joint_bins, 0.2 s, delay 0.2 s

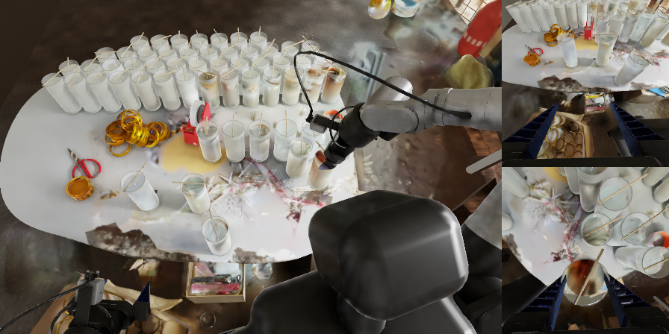R joints 23 -149 -33 -110 41 -46 83, 399 -195 193, 25 22 -94, 63 -77 -2, 70. L joints 66 50 69 -131 124 53 137, 238 414 195, 74 -31 -60, -39 -92 -1, 103. Camera 27 164 921, 49 -16 -85, -33 -94 -1

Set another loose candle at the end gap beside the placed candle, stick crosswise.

135 111 138 143 120 135 160 135 128 128 128 128 128 128 128 255
